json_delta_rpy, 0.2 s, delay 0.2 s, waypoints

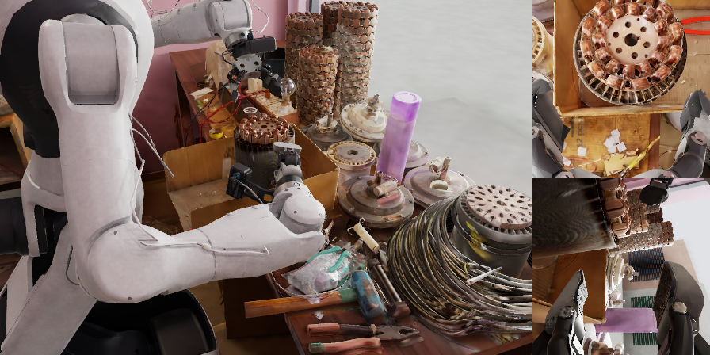R 354 -155 194, 30 95 -3, 19 -3 98, 65. L 394 72 237, -2 -75 -66, -100 3 -1, 109. Camera -19 -911 720, 33 75 -57, 91 -41 -1

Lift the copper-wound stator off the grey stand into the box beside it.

{"right": {"position": {"x": 2.5, "y": 15.6, "z": 1.9}, "rotation": {"roll": -3.4, "pitch": -6.2, "yaw": 5.8}, "grip": 0.52}, "left": {"position": {"x": -4.0, "y": -15.5, "z": 1.4}, "rotation": {"roll": 0.3, "pitch": 0.2, "yaw": -6.1}, "grip": 0.90}}
